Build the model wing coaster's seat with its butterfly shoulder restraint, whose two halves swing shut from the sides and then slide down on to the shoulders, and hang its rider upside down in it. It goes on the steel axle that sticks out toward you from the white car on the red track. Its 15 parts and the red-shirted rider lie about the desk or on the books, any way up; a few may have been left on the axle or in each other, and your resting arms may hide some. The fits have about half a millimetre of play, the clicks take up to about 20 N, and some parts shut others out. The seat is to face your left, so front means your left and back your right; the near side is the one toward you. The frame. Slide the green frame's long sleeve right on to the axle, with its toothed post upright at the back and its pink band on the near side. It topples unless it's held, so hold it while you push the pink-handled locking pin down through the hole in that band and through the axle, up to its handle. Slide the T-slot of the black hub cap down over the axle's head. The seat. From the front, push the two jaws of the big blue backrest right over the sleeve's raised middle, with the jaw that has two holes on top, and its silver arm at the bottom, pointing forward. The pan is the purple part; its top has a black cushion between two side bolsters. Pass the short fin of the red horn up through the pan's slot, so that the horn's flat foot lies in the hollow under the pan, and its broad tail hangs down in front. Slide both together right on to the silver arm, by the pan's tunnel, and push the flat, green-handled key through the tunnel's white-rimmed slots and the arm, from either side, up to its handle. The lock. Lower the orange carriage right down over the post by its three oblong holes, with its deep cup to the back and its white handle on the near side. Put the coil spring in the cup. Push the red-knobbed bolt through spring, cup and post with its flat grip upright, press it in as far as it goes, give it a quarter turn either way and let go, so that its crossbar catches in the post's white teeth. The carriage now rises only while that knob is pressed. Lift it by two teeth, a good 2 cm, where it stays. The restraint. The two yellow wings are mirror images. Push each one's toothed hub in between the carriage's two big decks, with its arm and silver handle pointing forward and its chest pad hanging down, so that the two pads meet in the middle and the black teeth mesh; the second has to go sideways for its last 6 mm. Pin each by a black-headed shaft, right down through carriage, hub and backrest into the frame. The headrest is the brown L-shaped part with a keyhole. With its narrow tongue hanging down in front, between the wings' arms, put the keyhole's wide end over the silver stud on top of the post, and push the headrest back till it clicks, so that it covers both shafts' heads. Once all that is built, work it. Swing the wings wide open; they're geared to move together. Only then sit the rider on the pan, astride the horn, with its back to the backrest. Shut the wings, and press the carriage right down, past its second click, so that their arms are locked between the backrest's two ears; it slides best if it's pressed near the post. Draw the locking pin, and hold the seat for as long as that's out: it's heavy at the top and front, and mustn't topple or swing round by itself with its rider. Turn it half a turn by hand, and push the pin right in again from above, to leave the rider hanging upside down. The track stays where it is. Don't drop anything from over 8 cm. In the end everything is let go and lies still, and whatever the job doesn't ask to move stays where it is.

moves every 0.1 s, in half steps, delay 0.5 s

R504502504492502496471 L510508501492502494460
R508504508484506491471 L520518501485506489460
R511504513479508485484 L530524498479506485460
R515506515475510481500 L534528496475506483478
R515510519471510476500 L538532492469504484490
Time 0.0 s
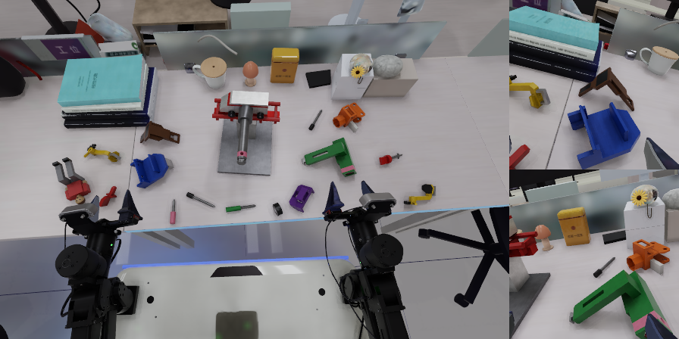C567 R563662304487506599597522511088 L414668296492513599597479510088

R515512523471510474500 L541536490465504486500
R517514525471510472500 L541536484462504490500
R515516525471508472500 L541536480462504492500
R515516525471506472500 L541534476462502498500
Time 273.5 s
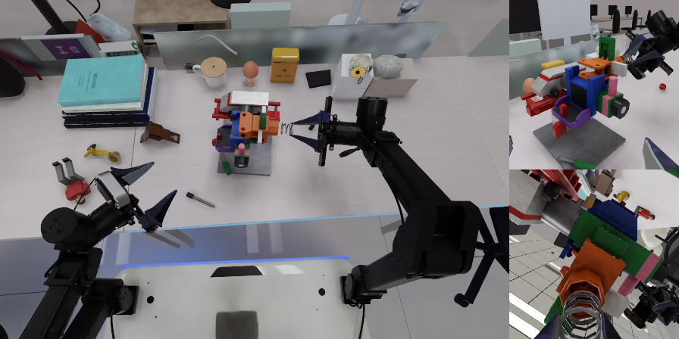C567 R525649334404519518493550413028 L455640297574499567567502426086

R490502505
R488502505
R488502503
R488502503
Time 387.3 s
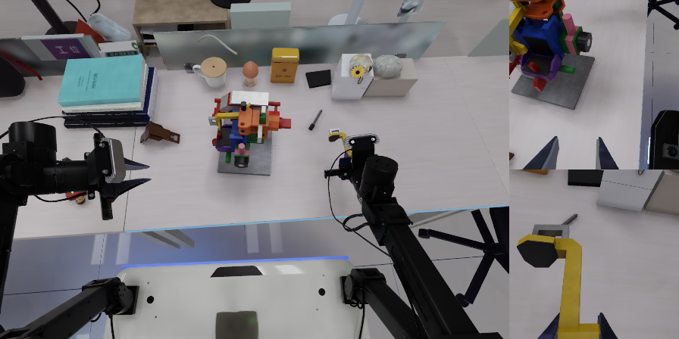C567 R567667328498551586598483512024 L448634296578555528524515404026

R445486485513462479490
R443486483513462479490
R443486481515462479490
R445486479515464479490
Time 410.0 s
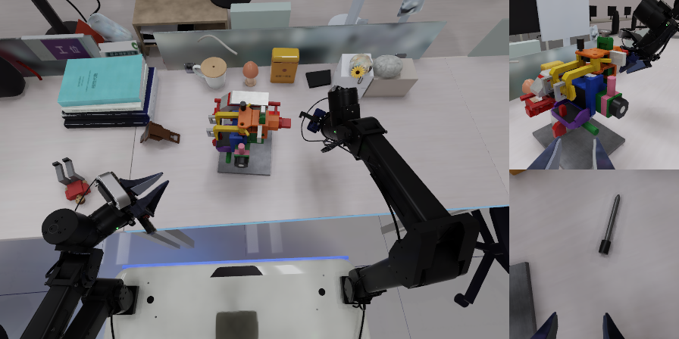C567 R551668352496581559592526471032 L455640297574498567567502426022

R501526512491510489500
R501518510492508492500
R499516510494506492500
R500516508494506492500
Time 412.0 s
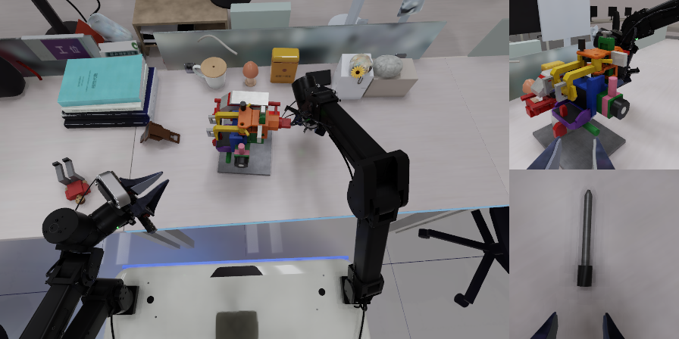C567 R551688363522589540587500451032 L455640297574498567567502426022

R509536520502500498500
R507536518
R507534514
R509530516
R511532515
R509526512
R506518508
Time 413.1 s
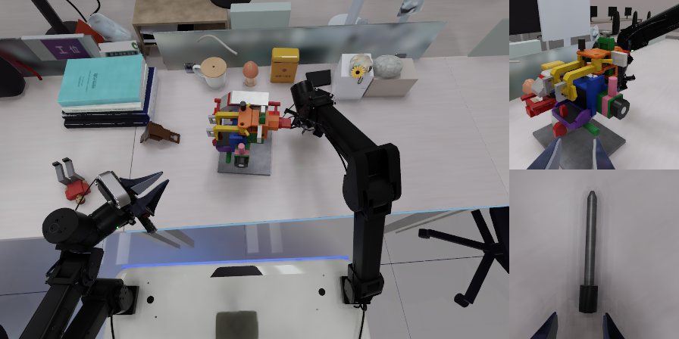C567 R552697367523588541587500451032 L455640297574498567567502426022

R504516508
R500512506500500500469
R500508504500500500469
R500504502500500500484
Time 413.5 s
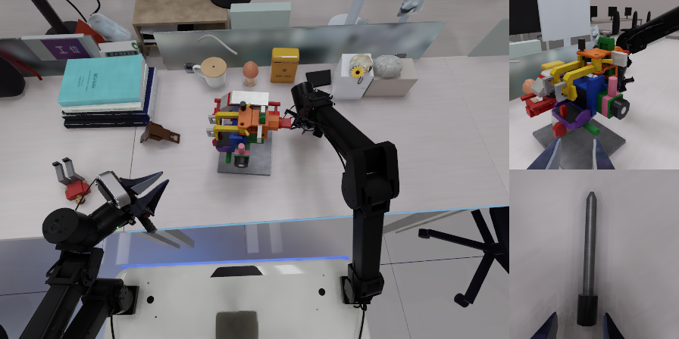C567 R552699368523588541587500451032 L455640297574498567567502426022

R502504502500498500487
R502504502500498500487
R500504502500500500487
hold
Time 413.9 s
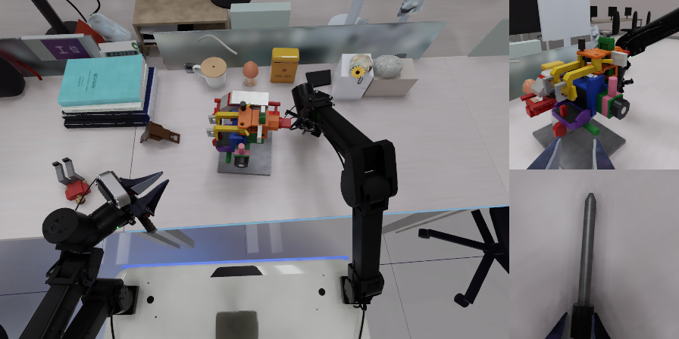C567 R553700369524588541587499451014 L455640297574498567567502426022

hold
hold
hold
R500472498
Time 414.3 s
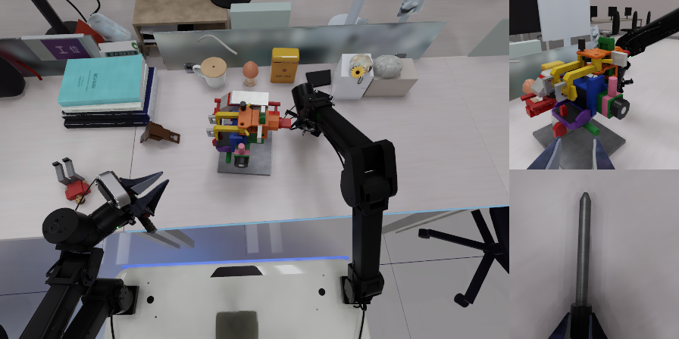C567 R553700369524588541587499451014 L455640297574498567567502426022

R500442498
R504418496500490496490
R508404496502480492490
R514416495501470486490
R518436493499464484490
R518448491499460482490
R518450491499460480490
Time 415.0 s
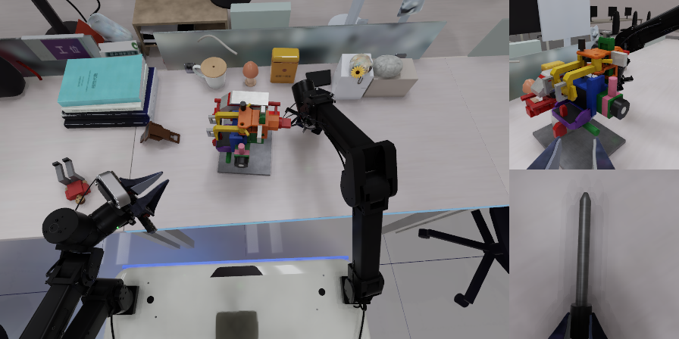C567 R553694369524588541588498452014 L455640297574498567567502426022

R516448493501460480490
R516446493503458480490
R516448493503458478490
R516446493503460478490
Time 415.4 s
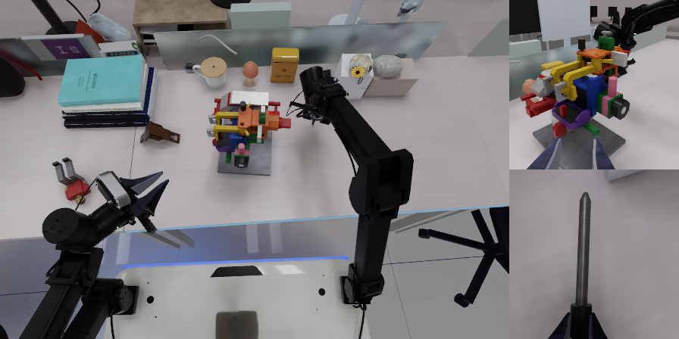C567 R557681368523586546596488474014 L455640297574498567567502426022

R514448491503460478490
R514450491503462478490
R514450491503462476490
R515452489503462474490
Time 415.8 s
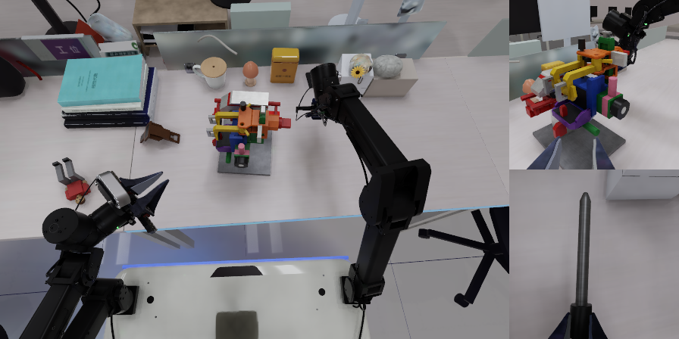C567 R560673367522583551597477496014 L455640297574498567567502426022

R513452487503462474490
R511450489503462474490
R503450490503462474490
R498452492503464474490
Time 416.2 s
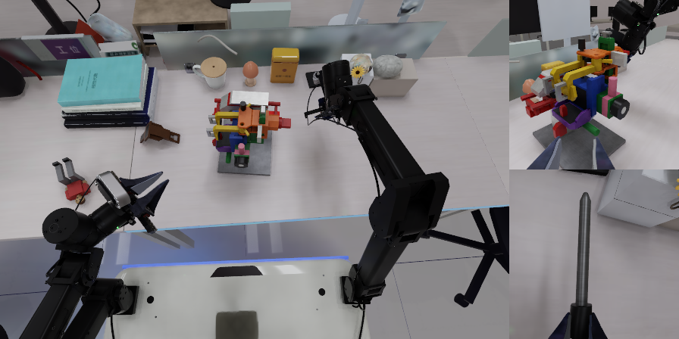C567 R564665364521580557590461521014 L455640297574498567567502426022

R490452491501464474490
R486450493501464472490
R480448493501466472490
R474446495502466470490
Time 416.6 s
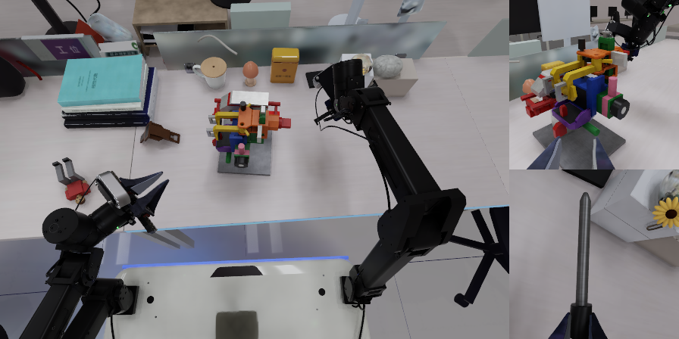C567 R566658362521576561577449538014 L455640297574498567567502426022

R466444494500466470490
R462444492500466470490
R456446492500468470490
R452448490498468470490
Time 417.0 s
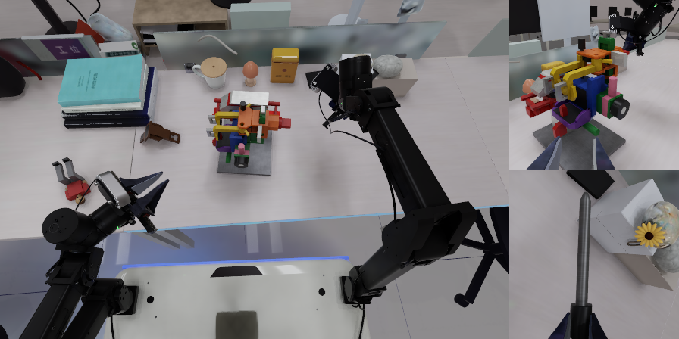C567 R566651361520573565557437553014 L455640297574498567567502426022

R446446489498468470490
R445452487498470470490
R445454483498470468490
R445454481498470468490
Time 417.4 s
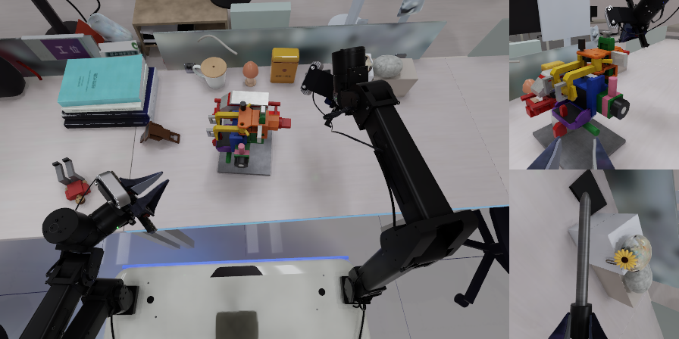C567 R558641361519570569532429563014 L455640297574498567567502426022

R447454479498470468490
R447454475498470468490
R449456471498470468490
R452458469498470468490
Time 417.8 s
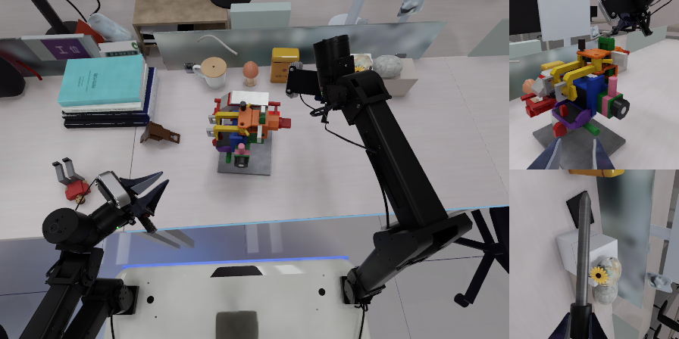C567 R546630359517567573501426568014 L455640297574498567567502426022

R454462468500470466490
R456464468500472466490
R458468468500472466490
R460472468500472466490
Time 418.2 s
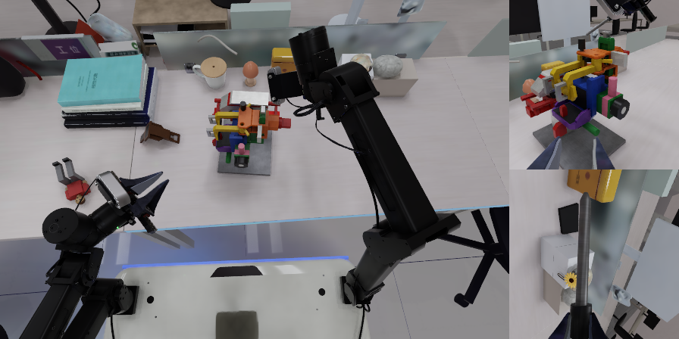C567 R536622356515564575476429566014 L455640297574498567567502426022

R462476468500472466490
R462480468502472466490
R461484470502472464490
R461484470502472464490
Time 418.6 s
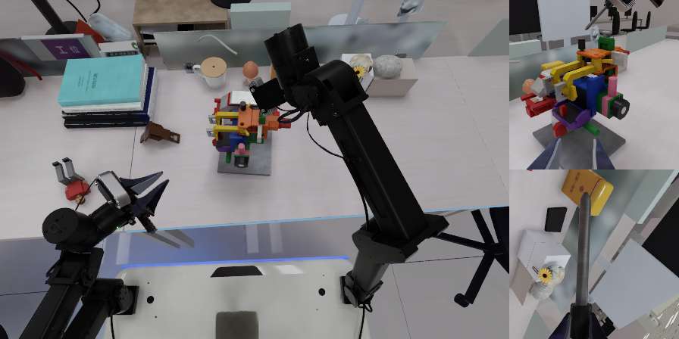C567 R526615350513561578451436559014 L455640297574498567567502426022

R461488472502474464490
R461494474502474464490
R461498474504474464490
R461500474504474464490
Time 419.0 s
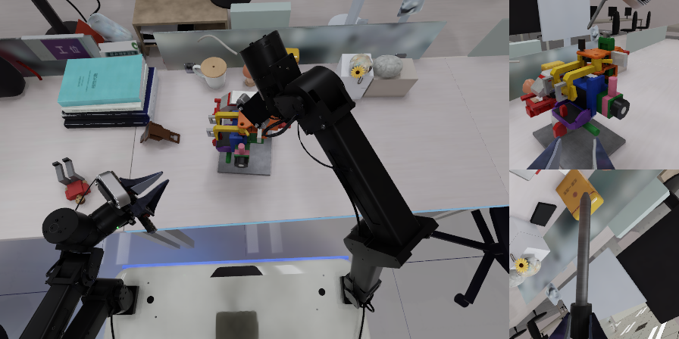C567 R518612344510559580428449547014 L455640297574498567567502426022

R461496474506474466490
R465492476506476468490
R481492485505484478490
R485494485505488482490
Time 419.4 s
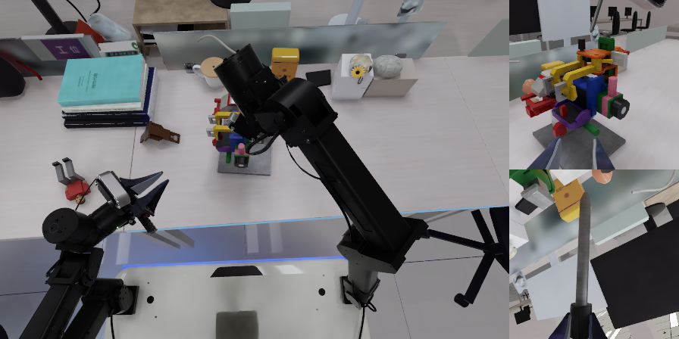C567 R509611339508556582411467532014 L455640297574498567567502426022

R485496485505488482490
R483492483505488484490
R493490490505494490490
R498494494504496494490
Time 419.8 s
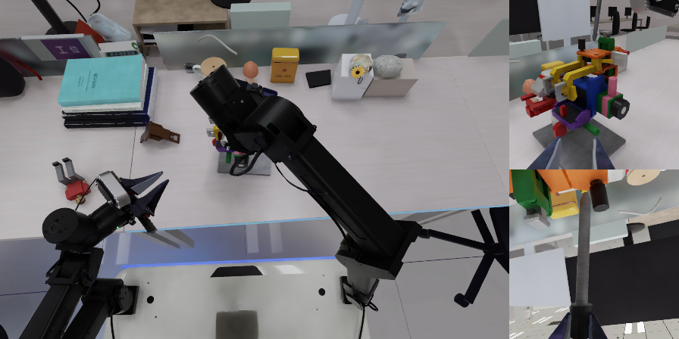C567 R502612335505554584403484516014 L455640297574498567567502426022

R498500496504496494490
R496502494504496494490
R496500492504496496490
R498500492504498496490
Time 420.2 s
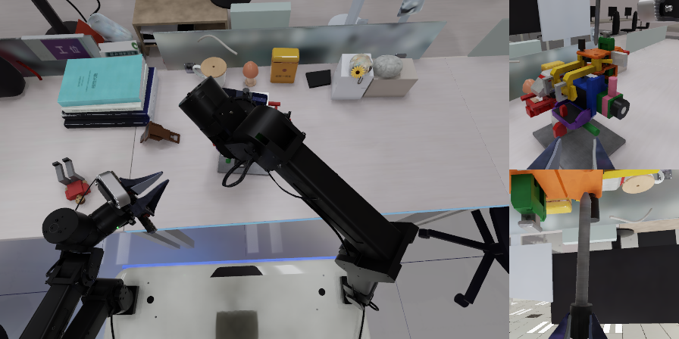C567 R498613333504553585401493509014 L455640297574498567567502426022

R500498494
R502494496
R504488498
R506486498
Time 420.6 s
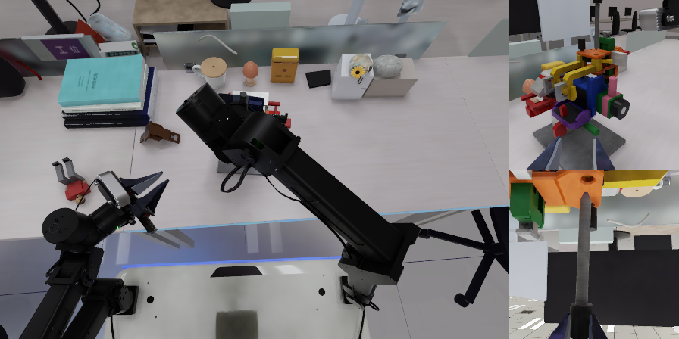C567 R497616332504552585400498506014 L455640297574498567567502426022

R506488496
R504490498
R502496500
hold
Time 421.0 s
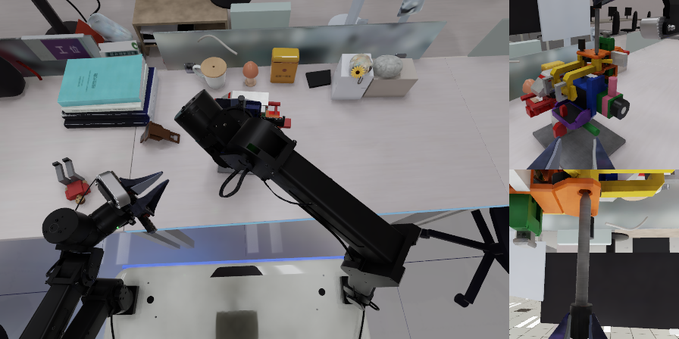C567 R496617332504552585400499506014 L455640297574498567567502426022

hold
R496500500500500496490
R494500500
R496504498
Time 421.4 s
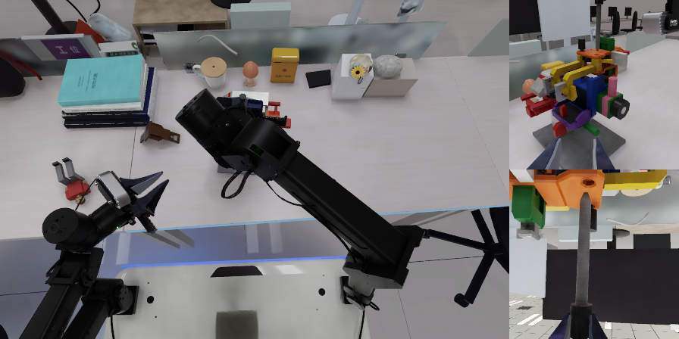C567 R497615332504551586400498506014 L455640297574498567567502426022

R498508500
R498506500
R500506500
R498510500
R498512500
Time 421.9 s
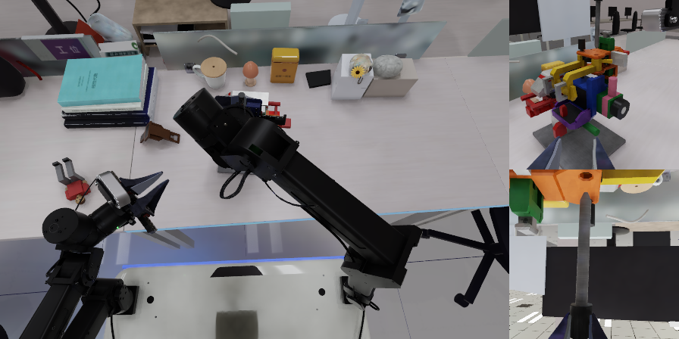C567 R496614331505550587400499506014 L455640297574498567567502426022

R498514500
R500510502
R500504500
R500502500
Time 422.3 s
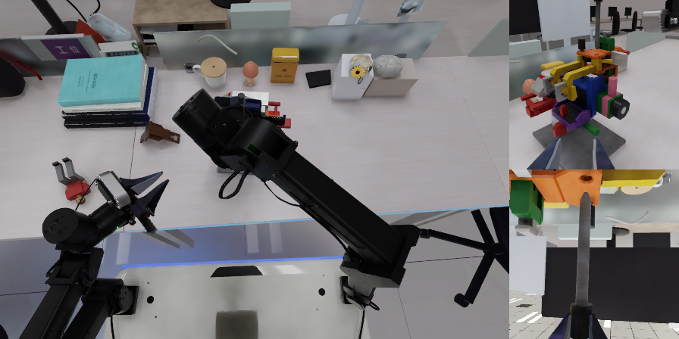C567 R496615331505550586400500506014 L455640297574498567567502426022

R500504500
R500506500
R500506500
R502506500
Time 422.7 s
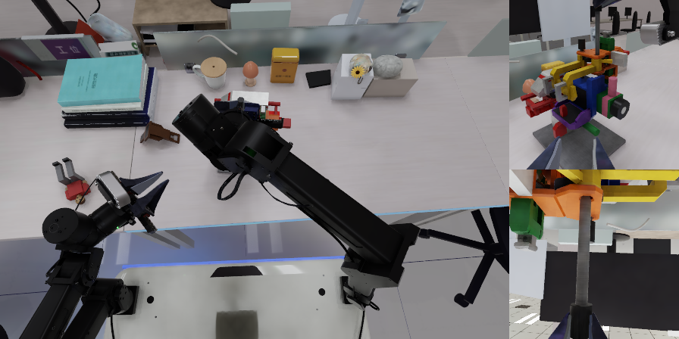C567 R496618331506551586400501506014 L455640297574498567567502426022

R502506500
R500506500
R500508500
R500510500
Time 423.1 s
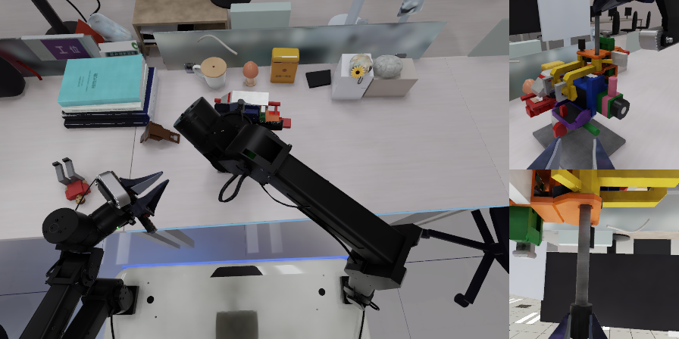C567 R496620332506551586400501506014 L455640297574498567567502426022

R500512500
R500512500
R500508500
R500508500
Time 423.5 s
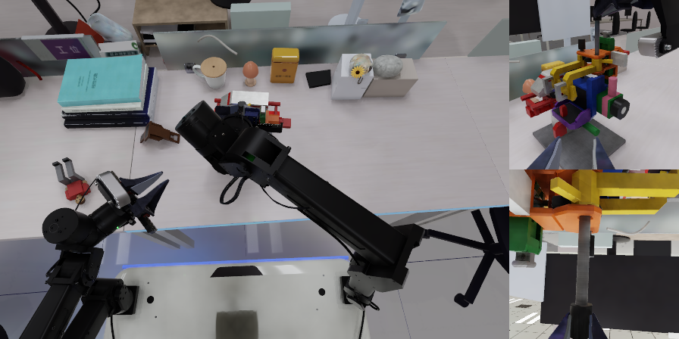C567 R496622332506551586400501506014 L455640297574498567567502426022

R502510500
R500512500
R500512500
R500510500
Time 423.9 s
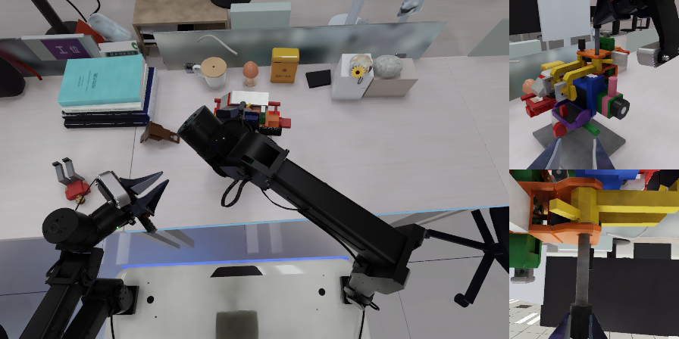C567 R496625332506551586400501506014 L455640297574498567567502426022

R500510500
R500510500
R500512500
R500512500
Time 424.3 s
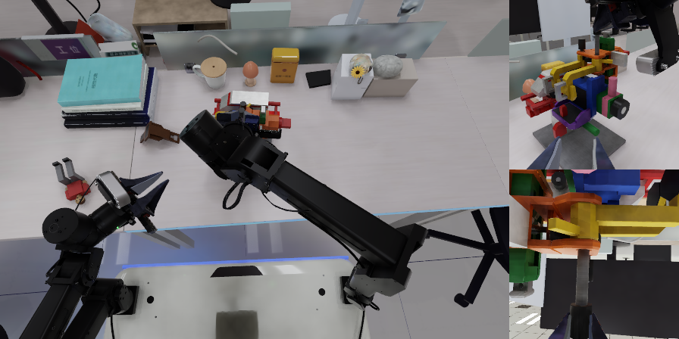C567 R496628332506551586400501506014 L455640297574498567567502426022

R500510500
R500510500
R500510500
R500512500
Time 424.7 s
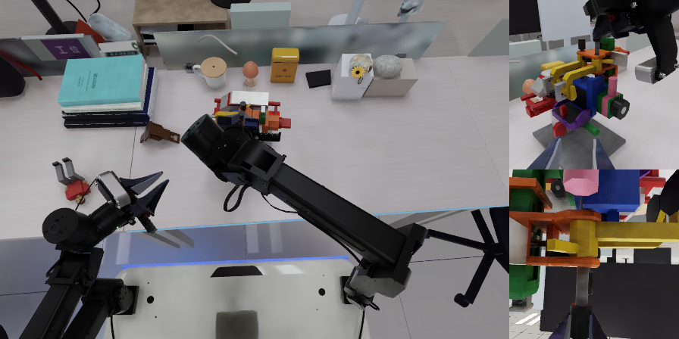C567 R496631332506551586400501506014 L455640297574498567567502426022

R502514500
R502510500
R500504500
hold
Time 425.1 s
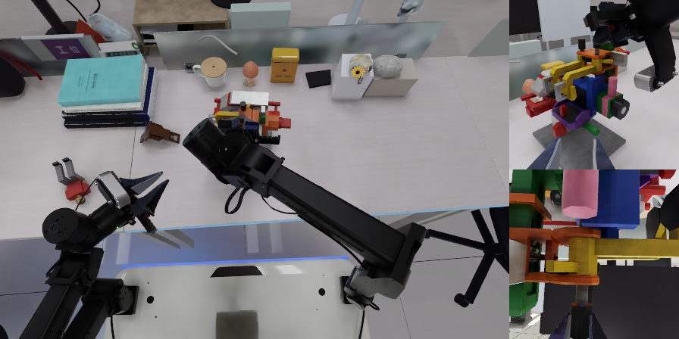C567 R496633332506550586400501506014 L455640297574498567567502426022

hold
hold
R500508498496498498490
R500514498494498496490
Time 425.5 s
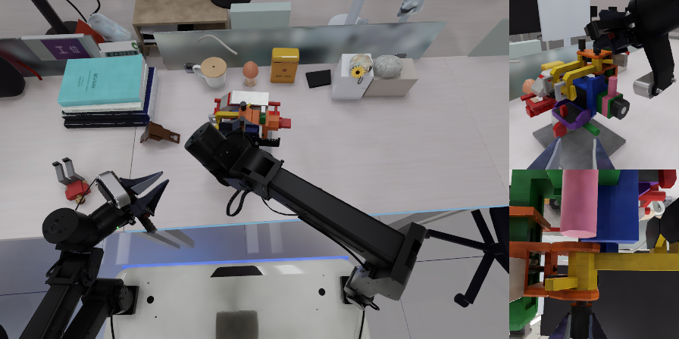C567 R496635332506550586400500506014 L455640297574498567567502426022

R498516496494498496490
R498516496494498496490
R500514498494498496490
R500506498496498498490
R500498500498500500490
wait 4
R500502500500500500514
R500502500500500500512
R500502500500500500508
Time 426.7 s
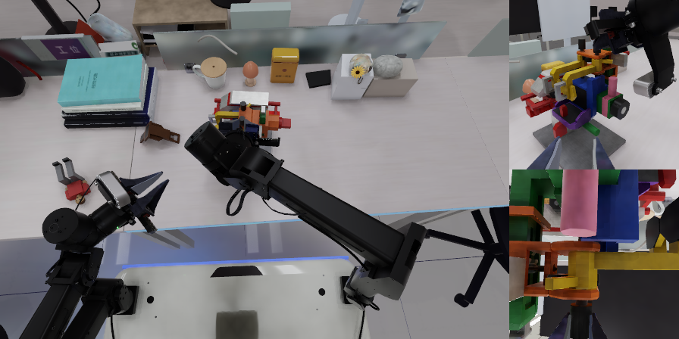C567 R496635332506550586400500506014 L455640297574498567567502426022

hold
hold
hold
hold
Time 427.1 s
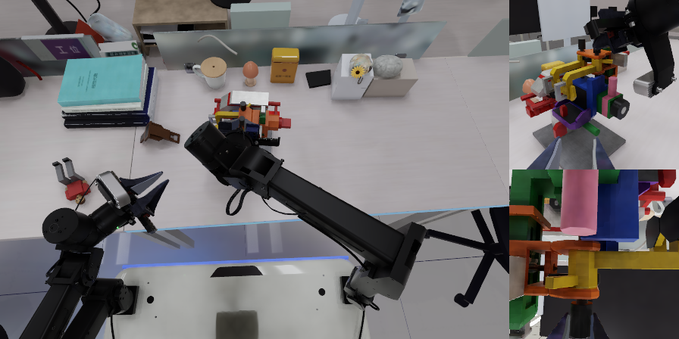C567 R496635332506551586400501506024 L455640297574498567567502426022

hold
hold
hold
R499486476 L493506520500492504500
R499472450 L486512539498482506500
